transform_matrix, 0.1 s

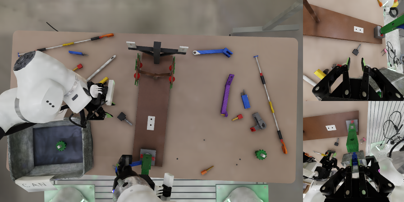R 261 103 229, 3 32 -95, -99 11 0, 20. L 441 167 77, -38 -43 -82, -92 12 37, 44. Camera 455 -8 852, 2 2 -100, -1 -100 -2
right matrix: -0.102 -0.994 0.034 0.261 -0.941 0.108 0.319 0.103 -0.321 0.001 -0.947 0.229; gripper: 0.020
left matrix: 0.062 -0.921 -0.384 0.441 -0.893 0.121 -0.434 0.167 0.446 0.369 -0.815 0.077; gripper: 0.044

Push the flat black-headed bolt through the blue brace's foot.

right matrix: -0.102 -0.994 0.034 0.261 -0.942 0.108 0.319 0.103 -0.321 0.001 -0.947 0.229; gripper: 0.000
left matrix: -0.077 -0.914 -0.398 0.442 -0.853 0.267 -0.448 0.169 0.516 0.305 -0.801 0.075
